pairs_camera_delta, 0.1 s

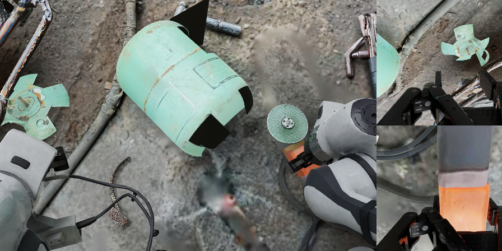R 293 91 854, 0 31 95, -86 48 -16, 57. L -280 55 611, -21 -19 96, -96 24 -16, 54. Camera 945, 0 -31 -95

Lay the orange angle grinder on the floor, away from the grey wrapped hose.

R: position x=+26 y=-44 z=+14 rotation rx=+0.0 ry=+0.5 rz=+1.4 grip=-41 | L: position x=-12 y=-6 z=+41 rotation rx=+2.4 ry=-4.2 rz=-3.4 grip=-23
